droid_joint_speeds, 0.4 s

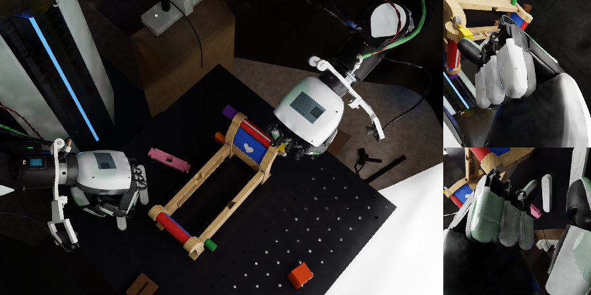R joints -45 -40 34 -10 22 -92, 329 -146 70, -8 11 -99, -54 -84 -5, 34, tips 38 101 71, 39 42 76, 24 75 5, 40 72 -8, 55 70 -19. L joints 4 -82 123 115 -89 -19, 494 157 157, -35 2 -94, -1 -100 -2, 25, tips 17 -98 81, 18 -47 82, 14 -73 18, 31 -73 7, 48 -74 -3. Camera 647 -201 913, -28 30 -91, 73 68 0

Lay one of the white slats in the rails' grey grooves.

[-0.08, -0.11, 0.04, 0.22, 0.00, -0.17, 0.68, 0.000, 0.000, 0.000, 0.000, 0.000, 0.000, 0.000, 0.000, 0.000, 0.000, 0.000, 0.000, 0.000, 0.000, 0.000, 0.01, 0.02, -0.04, -0.01, 0.03, 0.00, 0.68, 0.000, 0.000, 0.000, 0.000, 0.000, 0.000, 0.000, 0.000, 0.000, 0.000, 0.000, 0.000, 0.000, 0.000, 0.000]
